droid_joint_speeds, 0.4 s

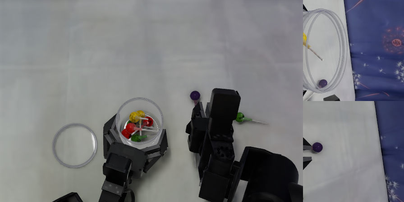R joints -10 -41 59 -116 -67 6 -66, 371 -118 64, 72 -4 -69, -12 -99 -7, 12. L joints -1 29 -62 -86 18 -22 34, 358 18 51, 91 -37 -18, -37 -93 0, 99. Camera 157 8 862, 29 -1 -96, -5 -100 0

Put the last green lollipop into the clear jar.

[0.21, 0.12, -0.37, -0.04, -0.42, -0.20, -0.19, 0.88, 0.00, 0.00, 0.00, 0.00, 0.00, 0.00, 0.00, 0.25]
